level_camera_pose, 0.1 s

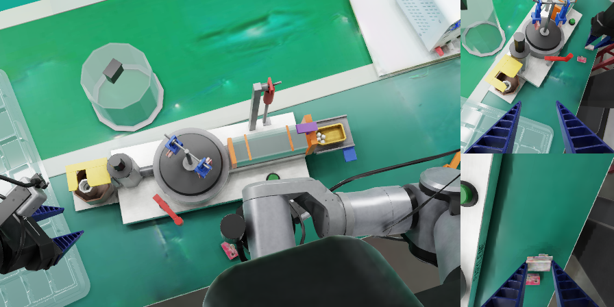R 53 1084 79, 4 100 3, 54 0 -84, 36. L -264 926 100, 54 77 35, 69 -17 -71, 52. Camera 1119, 0 97 23, 100 0 0
R513771270504600503554500416036 L434732275554577535569483429052

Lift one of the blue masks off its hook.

R513774270504600503551501414000
